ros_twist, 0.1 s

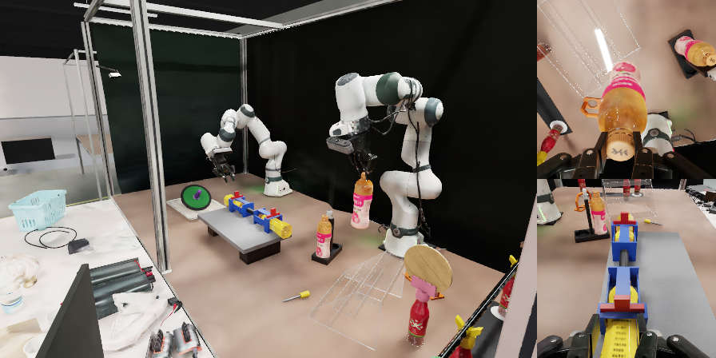R 507 -256 268, -4 79 -61, 100 5 0, 41. L 392 570 465, -34 5 -94, -21 -98 3, 30. Camera 1284 1222 755, -56 -78 -28, -82 58 0

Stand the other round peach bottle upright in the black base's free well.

right_twist: {linear: {x: 0.000, y: 0.000, z: 0.000}, angular: {x: 0.00, y: 0.00, z: 0.00}}
right_gripper: {position: 0.041}
left_twist: {linear: {x: -0.084, y: -0.092, z: -0.003}, angular: {x: 0.01, y: -0.01, z: 0.27}}
left_gripper: {position: 0.000}
